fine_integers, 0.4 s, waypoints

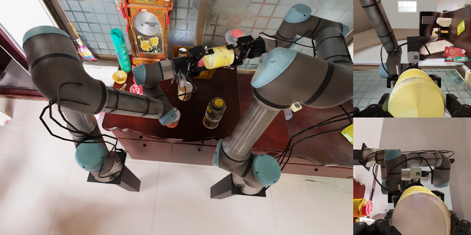R 421 -161 387, -37 93 0, 0 0 100, 80. L 396 -104 385, 37 -93 -1, 0 1 -100, 87. Camera -184 7 957, 46 2 -89, 8 -100 2
42106,-16116,38687,3904,-20168,-20069,8005,39556,-10400,38455,-3871,20175,-20061,8722

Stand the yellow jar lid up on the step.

42531,-17294,38687,3897,-20178,-20075,4027,39076,-9257,38517,-3864,20179,-20062,8760
